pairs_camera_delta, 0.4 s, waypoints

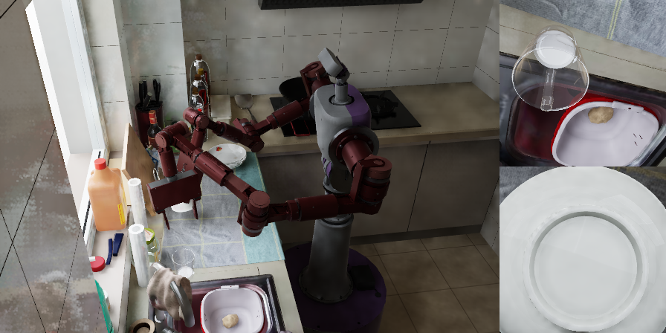R -257 108 1895, -28 92 28, -42 -38 82, 90. L -227 179 1651, 14 88 45, 90 -30 32, 92. Camera 1278, 0 -83 -56

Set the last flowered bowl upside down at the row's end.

R: position x=-2 y=+43 z=+19 rotation rx=+6.4 ry=-8.5 rz=+2.3 grip=-41 | L: position x=-6 y=+51 z=-1 rotation rx=-10.9 ry=+4.2 rz=+2.5 grip=-1
